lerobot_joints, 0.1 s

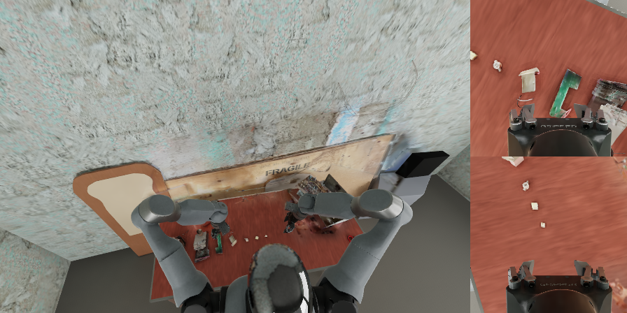R joints -115 -57 48 110 82 -19 -24, 409 -192 136, 6 25 -97, 97 -26 -1, 69. L joints 122 58 -57 -114 -17 0 44, 382 187 112, 1 0 -100, -49 87 0, 69. Camera -94 80 1293, 69 0 -72, -3 -100 -3
{"right_j1.pos": -114.8, "right_j2.pos": -57.2, "right_j3.pos": 47.8, "right_j4.pos": 110.2, "right_j5.pos": 81.7, "right_j6.pos": -19.4, "right_j7.pos": -24.1, "right_grip.pos": 68, "left_j1.pos": 122.2, "left_j2.pos": 58.0, "left_j3.pos": -57.2, "left_j4.pos": -113.5, "left_j5.pos": -17.1, "left_j6.pos": -0.1, "left_j7.pos": 43.9, "left_grip.pos": 67}

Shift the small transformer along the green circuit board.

{"right_j1.pos": -114.8, "right_j2.pos": -57.2, "right_j3.pos": 47.8, "right_j4.pos": 110.2, "right_j5.pos": 81.7, "right_j6.pos": -19.4, "right_j7.pos": -24.1, "right_grip.pos": 69, "left_j1.pos": 117.6, "left_j2.pos": 54.3, "left_j3.pos": -54.4, "left_j4.pos": -114.7, "left_j5.pos": -15.5, "left_j6.pos": -3.7, "left_j7.pos": 45.6, "left_grip.pos": 69}
